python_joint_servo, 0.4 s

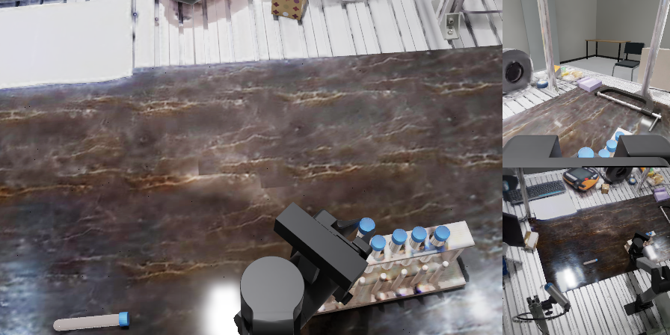R joints -5 92 43 44 43 3, 420 -152 165, 67 -74 -5, -75 -67 -1, 15. Camera 149 6 805, 50 -5 -86, -9 -100 0
arm.servo_j([-0.089, 1.599, 0.753, 0.776, 0.751, 0.052])
arm.gripper.move(0.015)

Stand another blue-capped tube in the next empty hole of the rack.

arm.servo_j([-0.088, 1.710, 0.668, 0.978, 0.751, 0.058])
arm.gripper.move(0.000)
